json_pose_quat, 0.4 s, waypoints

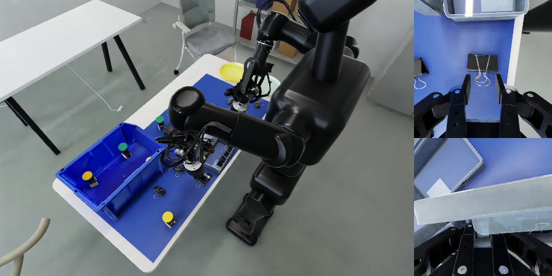R 293 -46 64, 19 10 -98, -46 -87 -18, 20. L 248 260 50, -5 -13 -99, -100 -6 6, 38. Camera -49 608 957, 35 -48 -80, -81 -59 0
{"right": {"position": [0.293, -0.046, 0.064], "rotation": [0.073, -0.964, 0.244, -0.080], "gripper": 0.020}, "left": {"position": [0.248, 0.260, 0.050], "rotation": [0.066, 0.729, -0.681, 0.026], "gripper": 0.038}}

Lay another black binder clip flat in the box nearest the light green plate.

{"right": {"position": [0.294, -0.045, 0.043], "rotation": [0.075, -0.961, 0.254, -0.076], "gripper": 0.010}, "left": {"position": [0.248, 0.257, 0.040], "rotation": [0.070, 0.728, -0.682, 0.028], "gripper": 0.012}}
